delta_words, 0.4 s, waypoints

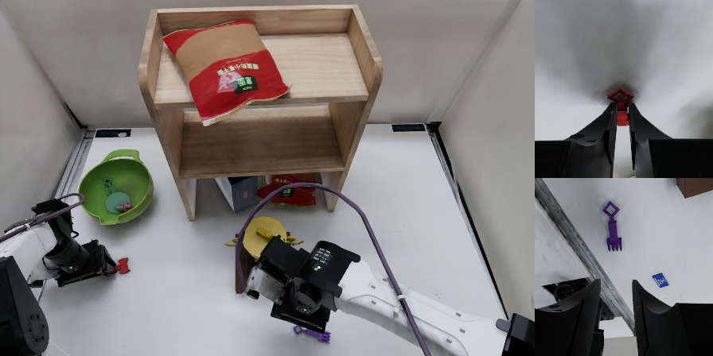R 107 713 150, -7 100 0, 30 2 95, 32. L -377 817 280, 1 100 0, -36 0 93, 11. Camera 831, 1 83 56, 100 -2 0

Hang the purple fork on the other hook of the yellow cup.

R left 7 down 71 near 10 ccw 4 tipright 4 open 1 L up 3 tipaway 0 close 11
